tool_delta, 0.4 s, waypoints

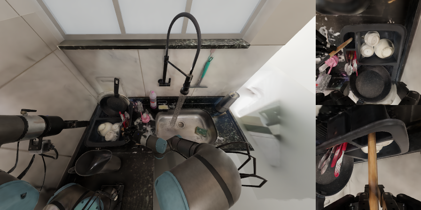R -248 625 220, -90 22 38, -41 -10 -91, 19. L -403 429 188, -1 89 46, -100 0 -2, 88. Camera 853, 0 82 58, 100 0 0

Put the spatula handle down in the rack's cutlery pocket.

R554495510499494503481
